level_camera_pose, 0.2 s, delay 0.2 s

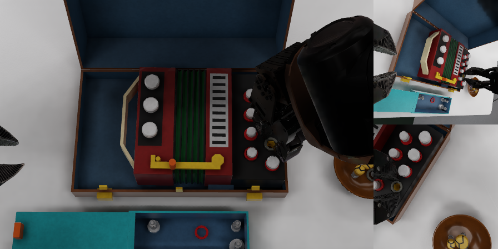R 119 796 277, 1 100 0, 54 0 -84, 20. L -241 706 228, 70 68 21, 29 -1 -96, 29. Camera 861, -1 93 36, 100 1 0
R530699319501600500554500416020 L440676307570568521529499404029

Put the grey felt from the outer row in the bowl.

R534693319500600500546500411015 L440677307570568521529500404030
